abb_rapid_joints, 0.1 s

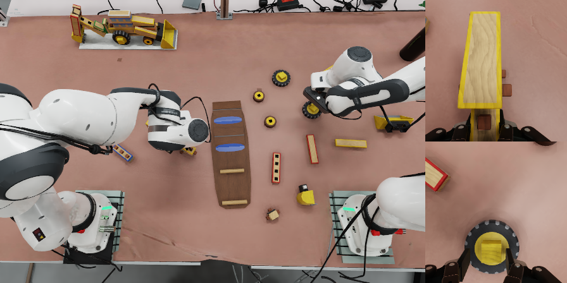R joints -17 14 31 -144 -16 155 -104, 442 -393 47, -2 2 -100, 76 65 0, 50. L joints -52 15 -3 -140 37 136 -146, 294 223 47, 23 39 -89, 86 -51 0, 32. Camera -49 27 1057, 31 3 -95, 0 -100 -3
T_ROB_R: MoveAbsJ [-17.5,14.4,31.0,-144.0,-15.7,155.1,-103.6], vmax, fine, tool0;
T_ROB_R: g_MoveTo 50.5;
T_ROB_L: MoveAbsJ [-51.9,14.6,-3.5,-140.3,36.9,136.1,-146.3], vmax, fine, tool0;
T_ROB_L: g_MoveTo 32.3;

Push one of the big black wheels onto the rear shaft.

T_ROB_R: MoveAbsJ [-15.0,15.8,28.7,-143.9,-19.7,157.0,-100.1], vmax, fine, tool0;
T_ROB_R: g_MoveTo 50.1;
T_ROB_L: g_MoveTo 0.0;
